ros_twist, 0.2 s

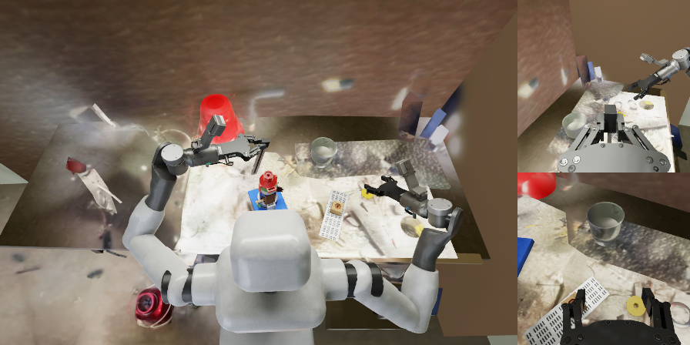R 369 -418 227, 75 35 -57, 42 -91 1, 72. L 386 7 463, 26 -96 -7, -97 -26 -2, 15. Camera -124 25 1135, 52 -1 -86, -3 -100 -1

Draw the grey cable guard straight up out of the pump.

right_twist: {linear: {x: 0.000, y: 0.000, z: 0.000}, angular: {x: 0.00, y: 0.00, z: 0.00}}
right_gripper: {position: 0.072}
left_twist: {linear: {x: 0.089, y: 0.116, z: 0.011}, angular: {x: 0.39, y: 0.09, z: -0.05}}
left_gripper: {position: 0.000}
